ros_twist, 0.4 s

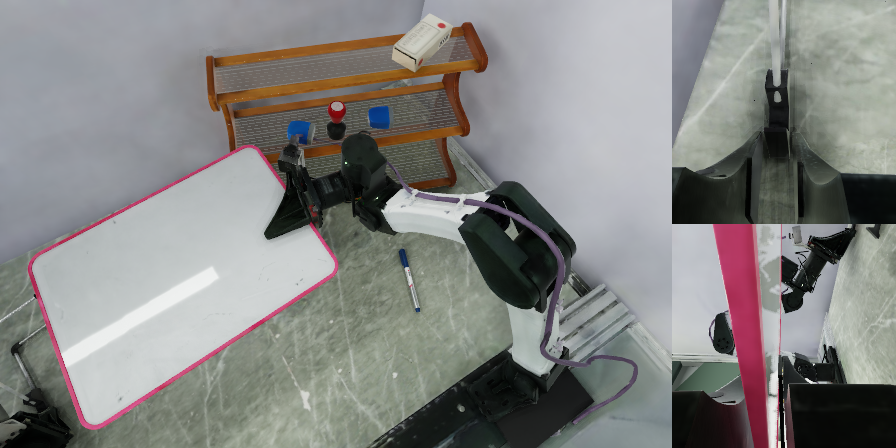R 420 -21 207, 15 99 1, 3 0 -100, 6. L 388 491 19, 87 21 -45, 23 -97 -1, 18. Camera 153 10 767, 36 -21 -91, -51 -86 0

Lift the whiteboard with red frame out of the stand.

right_twist: {linear: {x: 0.000, y: -0.001, z: 0.000}, angular: {x: 0.00, y: 0.00, z: 0.00}}
right_gripper: {position: 0.000}
left_twist: {linear: {x: -0.002, y: 0.007, z: -0.001}, angular: {x: 0.03, y: 0.01, z: 0.02}}
left_gripper: {position: 0.052}
